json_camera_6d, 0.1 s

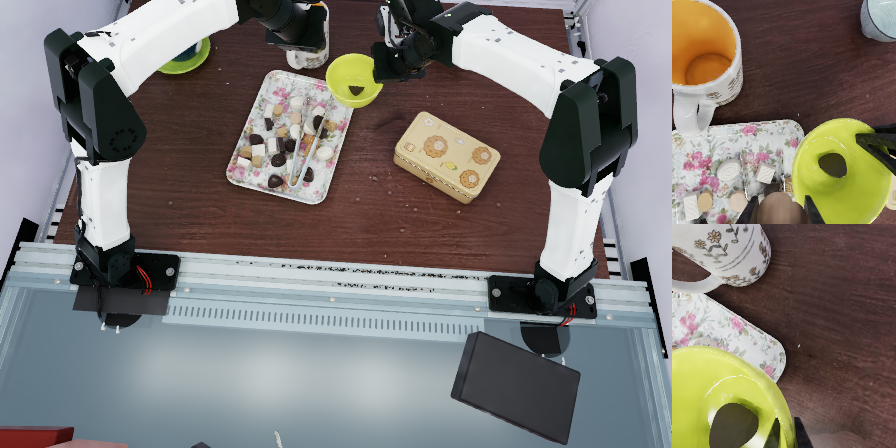R 85 -305 817, -36 -9 93, 92 -16 35, 8. L -39 -337 752, 36 -8 93, 91 24 -34, 28. Camera 780, 1 -34 -94
{"right": {"position": [0.085, -0.305, 0.817], "rotation": [-0.121, -0.983, -0.138, 0.924, -0.163, 0.347], "gripper": 0.008}, "left": {"position": [-0.039, -0.337, 0.752], "rotation": [0.194, -0.969, -0.155, 0.911, 0.237, -0.337], "gripper": 0.028}}

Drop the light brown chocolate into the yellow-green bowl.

{"right": {"position": [0.085, -0.305, 0.817], "rotation": [-0.122, -0.983, -0.137, 0.924, -0.163, 0.347], "gripper": 0.002}, "left": {"position": [-0.009, -0.318, 0.760], "rotation": [0.192, -0.980, -0.055, 0.896, 0.198, -0.397], "gripper": 0.023}}
